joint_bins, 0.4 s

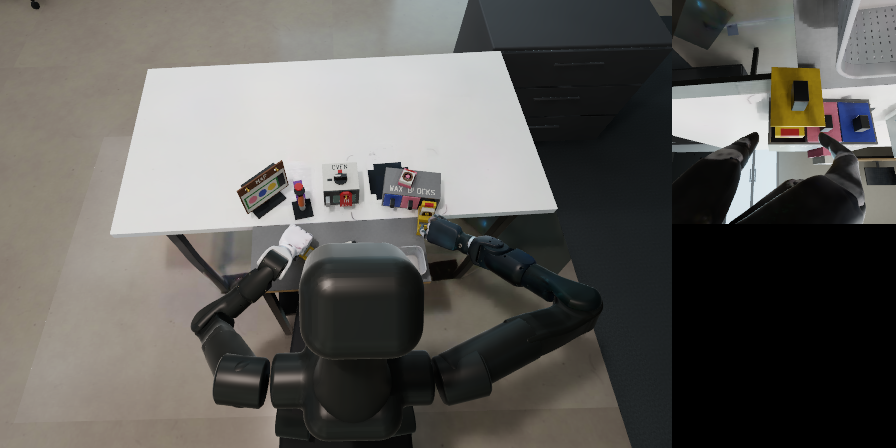R joints -51 -74 76 -11 -77 -1 -16, 454 -276 94, 74 -6 -67, 9 100 1, 55, tips 1 86 170, 0 156 180, -12 94 122, -29 102 125, -46 106 121. L joints -31 29 -37 -21 67 14 -59, 424 132 26, 9 12 -99, 81 -59 0, 48, tips -3 98 159, -3 169 162, 11 110 106, 31 106 108, 49 108 108. Camera -92 20 1174, 46 0 -89, -2 -100 -1

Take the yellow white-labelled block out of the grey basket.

128 128 128 128 128 128 128 167 128 128 128 128 128 128 128 128 128 128 128 128 128 128 128 125 128 131 122 127 129 118 160 128 128 128 128 129 128 128 128 128 128 128 128 128 128 128
